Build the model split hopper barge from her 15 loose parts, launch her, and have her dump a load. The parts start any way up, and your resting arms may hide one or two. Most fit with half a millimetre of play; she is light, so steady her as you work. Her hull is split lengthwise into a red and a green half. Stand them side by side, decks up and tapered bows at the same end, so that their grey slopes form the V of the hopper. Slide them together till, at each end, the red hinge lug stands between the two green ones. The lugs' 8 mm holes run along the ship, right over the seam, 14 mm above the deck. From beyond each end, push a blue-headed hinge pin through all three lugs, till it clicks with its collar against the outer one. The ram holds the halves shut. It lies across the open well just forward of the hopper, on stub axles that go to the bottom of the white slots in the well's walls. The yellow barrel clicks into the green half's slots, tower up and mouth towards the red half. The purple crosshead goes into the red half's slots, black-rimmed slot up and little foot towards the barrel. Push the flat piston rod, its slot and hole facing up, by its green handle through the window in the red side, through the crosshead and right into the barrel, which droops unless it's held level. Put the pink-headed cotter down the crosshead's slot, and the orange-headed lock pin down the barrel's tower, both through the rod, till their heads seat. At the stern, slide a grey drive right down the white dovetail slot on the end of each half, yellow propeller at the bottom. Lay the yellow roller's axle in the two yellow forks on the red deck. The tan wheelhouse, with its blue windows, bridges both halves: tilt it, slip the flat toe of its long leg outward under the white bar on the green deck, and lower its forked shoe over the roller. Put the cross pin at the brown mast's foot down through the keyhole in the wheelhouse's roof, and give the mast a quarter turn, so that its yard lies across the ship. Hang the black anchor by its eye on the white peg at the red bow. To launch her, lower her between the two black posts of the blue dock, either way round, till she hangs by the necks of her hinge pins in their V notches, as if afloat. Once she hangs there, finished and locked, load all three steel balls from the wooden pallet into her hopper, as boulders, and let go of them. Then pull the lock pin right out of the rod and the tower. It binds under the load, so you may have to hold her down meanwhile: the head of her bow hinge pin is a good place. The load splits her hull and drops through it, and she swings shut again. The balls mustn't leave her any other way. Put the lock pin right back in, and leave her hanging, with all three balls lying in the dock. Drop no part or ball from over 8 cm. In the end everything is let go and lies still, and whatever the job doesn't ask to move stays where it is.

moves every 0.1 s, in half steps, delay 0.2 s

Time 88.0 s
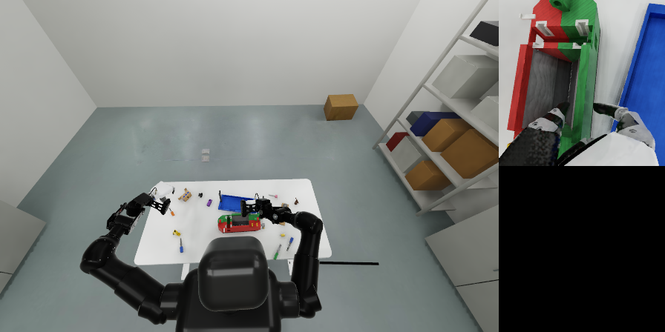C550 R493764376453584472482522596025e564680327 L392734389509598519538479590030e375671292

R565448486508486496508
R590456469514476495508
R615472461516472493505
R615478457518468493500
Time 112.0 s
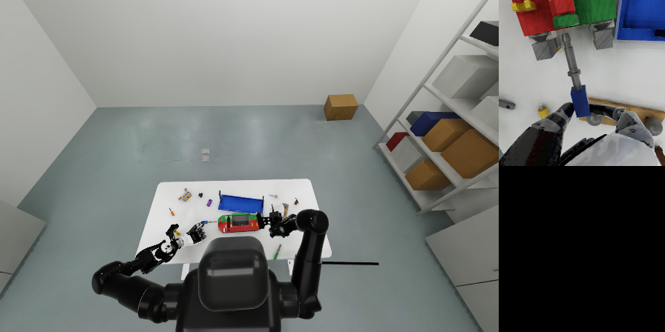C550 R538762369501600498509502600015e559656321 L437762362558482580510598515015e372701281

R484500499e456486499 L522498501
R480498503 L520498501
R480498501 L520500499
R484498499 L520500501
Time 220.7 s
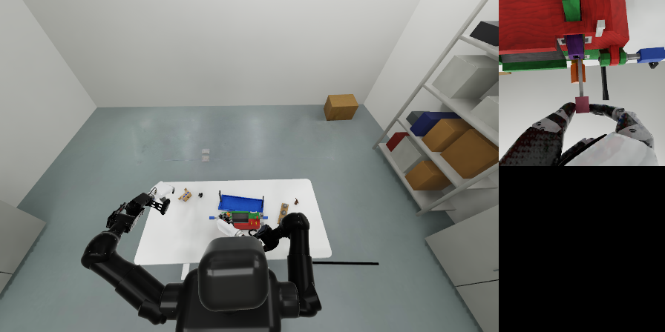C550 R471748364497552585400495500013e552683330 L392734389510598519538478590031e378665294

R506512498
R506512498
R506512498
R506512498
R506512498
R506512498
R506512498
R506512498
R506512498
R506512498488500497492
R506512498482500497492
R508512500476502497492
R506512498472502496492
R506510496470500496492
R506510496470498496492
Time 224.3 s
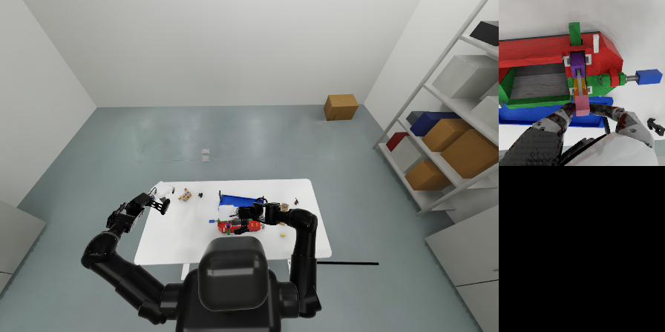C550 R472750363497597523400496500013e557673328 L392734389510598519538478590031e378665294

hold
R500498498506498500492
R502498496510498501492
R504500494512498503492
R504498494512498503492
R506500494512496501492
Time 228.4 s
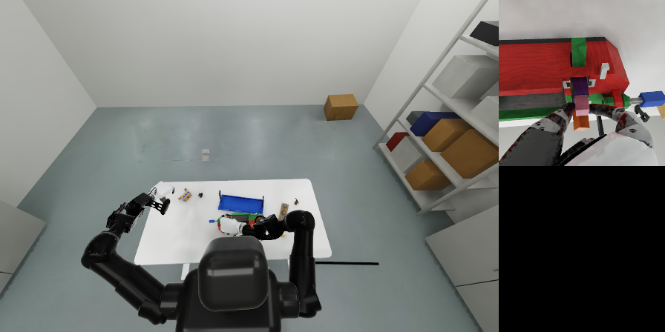C550 R473760359488584553401492491020e554674328 L392734389510598519538478590032e378665294

hold
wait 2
R500488496
R500476492
R525464489496504500500
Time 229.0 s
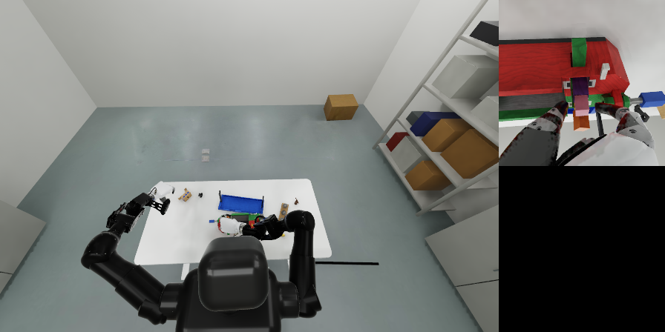C550 R473760359488584553401492490029e555674328 L392734389510598519538478590032e378665294

R547460487492510500500
R585476491484526503505
R611496493476538507505
R624512498467552510500
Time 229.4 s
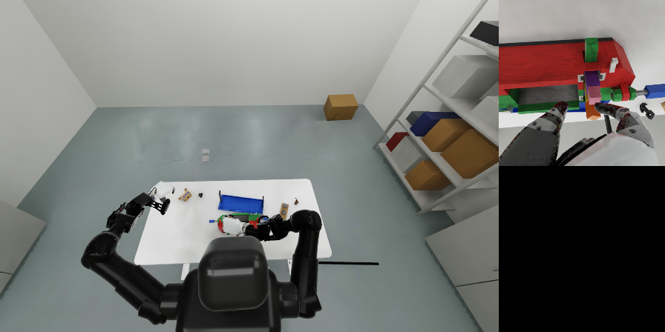C550 R480755355490587549400491496029e561669326 L392734389510598519538478590032e378665294

R623516495463560512500
R617518495465562514500
R609516495469564516500e585522451
R605518492471566516500e579526447
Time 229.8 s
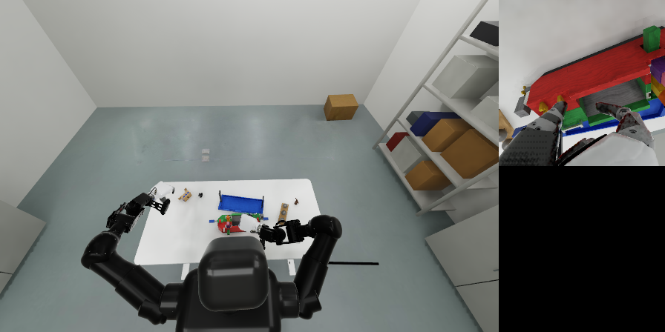C550 R500756354498595532405488529031e575668320 L392734389510598519538478590032e378665294

R605520490471566516500
R605520490473566518500
R605516492477566519500
R611518491479568517500
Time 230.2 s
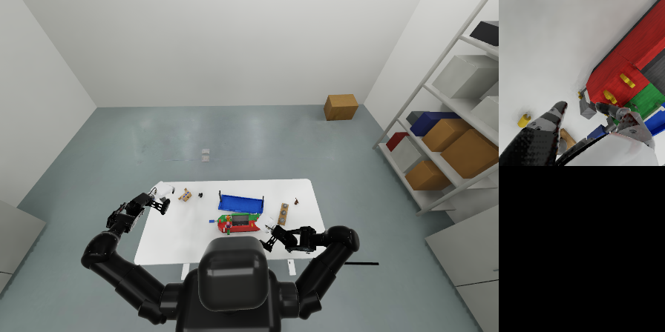C550 R523760352496599509434490575031e591672309 L392734389510598519538478590032e378665294

R617520491481566515500
R605528492485552511500
R591532493491540509500
R550534495496520506500
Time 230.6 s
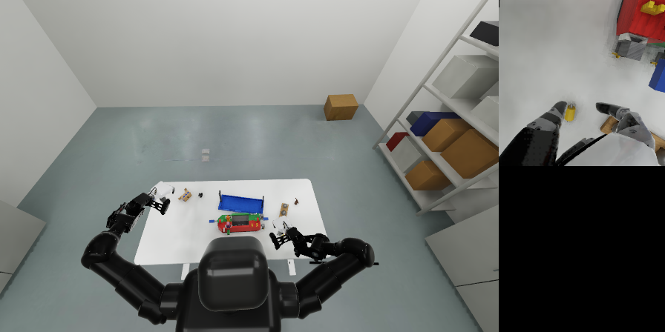C550 R544764351485599499474497597031e600673298 L392734389510598519538478590032e378665294

R520534495498508500500
R500522496
R498510496
hold
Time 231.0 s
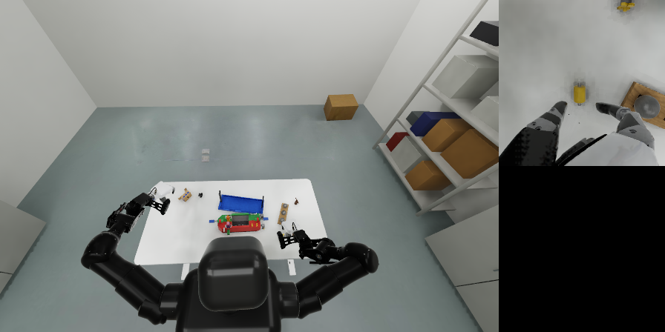C550 R554770351482598499488499599031e602675295 L392734389510598519538478590032e378665294

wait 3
R498512498498498500500
R496522498
R494534498
R494540498500498502500
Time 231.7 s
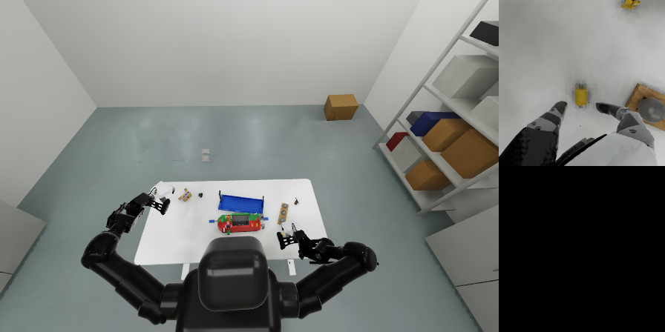C550 R553772350483598498488500599031e602676296 L392734389510598519538478590032e378665294

R496534496
R496526496
R496512498
R498506498
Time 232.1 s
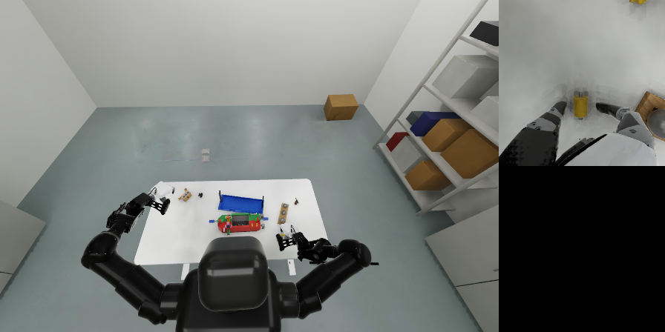C550 R553778350482598498487499599031e600680300 L392734389510598519538478590032e378665294

R500500500500500500466
R500500500500500500466
R500500500500500500490
R500500500500500500490
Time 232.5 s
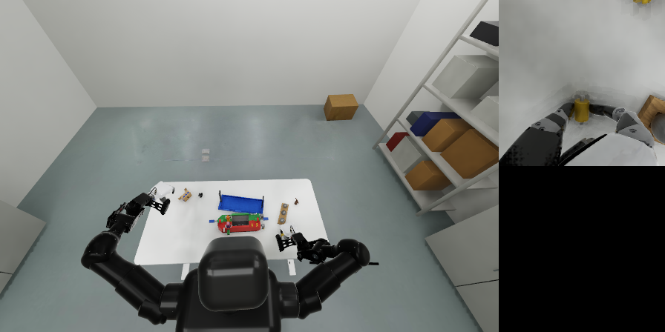C550 R552779350482598498487500599015e600681300 L392734389510598519538478590032e378665294

R500500500500500500490
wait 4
R500490500
R500478500
R484458505504496500490
R469444510508490502490
R437434518519480509490
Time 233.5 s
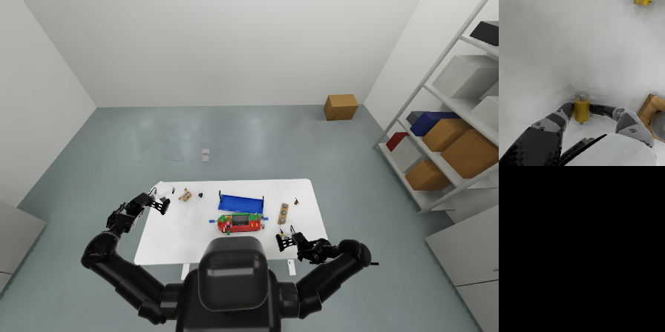C550 R553778349482598497486500599015e600680300 L392734389510598519538478590032e378665294

R414432523527474514490
R396436522523480525490
R392438522518488535490
R393442518505502544490
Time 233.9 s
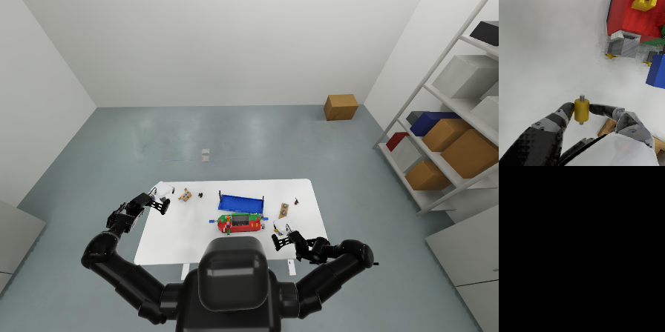C550 R539765353474596508474485595015e600677299 L392734389510598519538478590032e378665294

R393446514495514550490
R403454512489516545490e484542529
R415464507486516537490e482544527
R446484499487514523490
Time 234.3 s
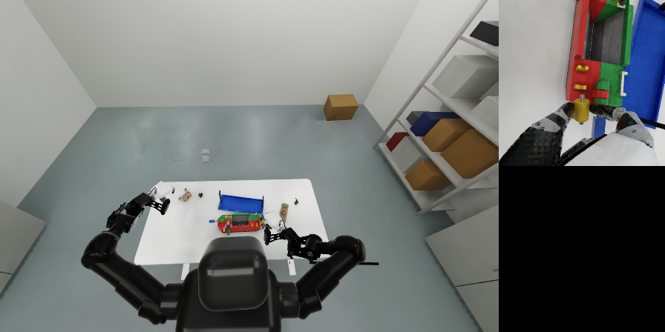C550 R517751359446583514485474595015e597680304 L392734389510598519538478590032e378665294

R458488497491506513490
R478492499496502506490
R492496500
R498496502
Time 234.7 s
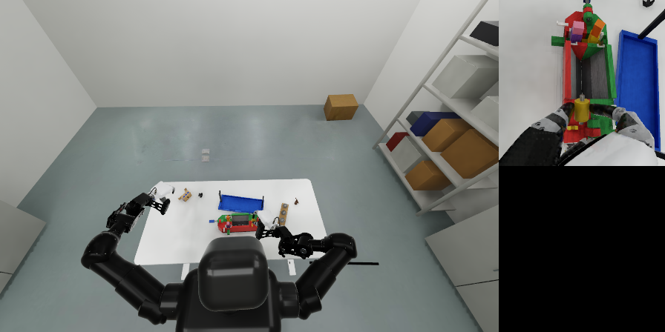C550 R508747359435575513496479598015e594686308 L392734389510598519538478590032e378665294

R496496500
R498496500
R498498500
hold
hold
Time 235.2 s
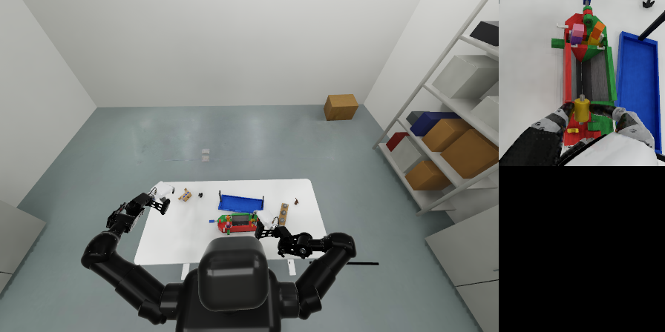C550 R507747359435575513497480598015e593685309 L392734389510598519538478590032e378665294

R502502500498500494490
R502506500497500488490
R504512498493500476490
R502512500492500465490
R487484515497494452490
R485494511494492442490
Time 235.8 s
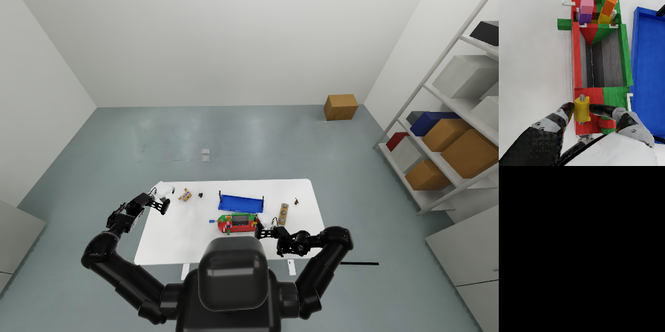C550 R510753357443582508498488599015e589679313 L392734389510598519538478590032e378665294

R483506509493490447490
R488518505495492458490
R496528502495496476490e412484503
R494528502500496492490e442500504
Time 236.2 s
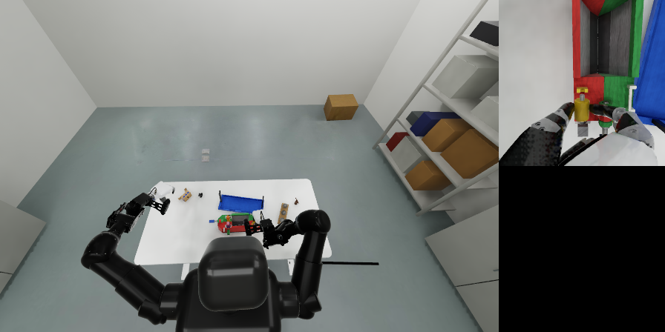C550 R510755359478597500494498600015e559655320 L392734389510598519538478590032e378665294

R496516502
R498508498
R500508500
R502514500
